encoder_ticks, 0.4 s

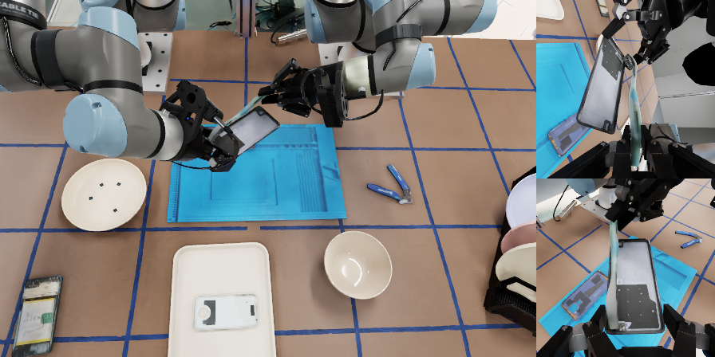R joints 96 -74 94 -85 -58 -131, 451 -52 212, -41 50 -76, 77 64 0, 74. L joints -84 -82 -128 -88 28 44, 345 37 249, -14 -90 -42, -27 -37 89, 15. Camera 853 -12 814, -48 7 -88, 4 100 7
3144,1201,3119,1076,1388,555,74,1094,1113,588,1043,2368,2554,15

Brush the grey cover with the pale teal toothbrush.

3144,1201,3119,1076,1388,555,33,1127,1129,561,1000,2383,2616,0
